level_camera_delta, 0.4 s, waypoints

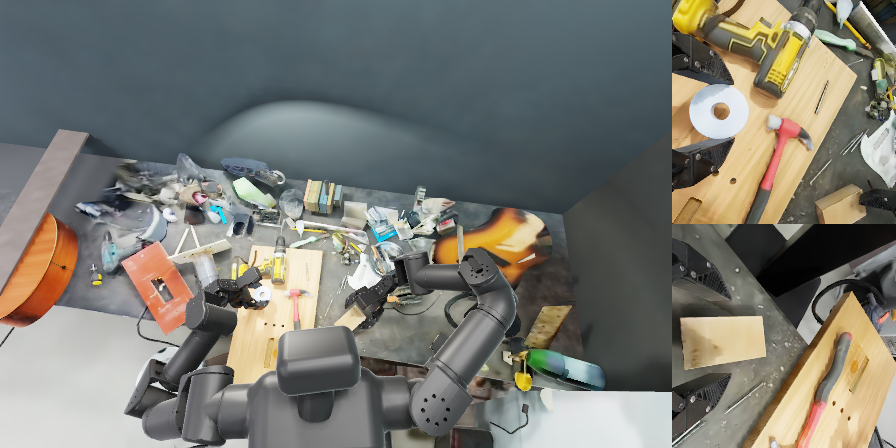R 62 1251 234, -48 79 -37, -59 1 81, 84. L -263 1204 304, 41 89 20, 47 -2 -88, 63. Camera 1308, 0 90 44, 100 0 0

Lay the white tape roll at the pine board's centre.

R506502501499495501501 L523518476498504505479
